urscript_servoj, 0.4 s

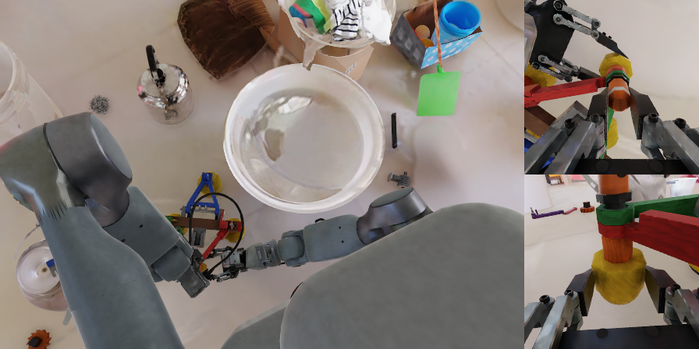R joints -42 78 -65 48 28 36 -3, 262 204 55, 26 93 -27, 96 -27 0, 50. L joints -37 -88 149 -113 -15 13 -1, 262 206 148, 0 0 -100, -28 96 0, 20. Camera 110 68 1198, 28 -14 -95, -44 -90 0
servoj([-0.7320, 1.3673, -1.1376, 0.8396, 0.4962, 0.6300, -0.0571]) # right
rq_move(130) # right
servoj([-0.6516, -1.5345, 2.5966, -1.9652, -0.2634, 0.2350, -0.0237]) # left
rq_move(205) # left

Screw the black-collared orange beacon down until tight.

servoj([-0.7322, 1.3672, -1.1379, 0.8374, 0.4961, 0.6264, -0.0580]) # right
rq_move(234) # right
servoj([-0.6490, -1.5960, 2.6311, -1.9581, 0.1354, 0.2228, 0.0262]) # left
rq_move(221) # left
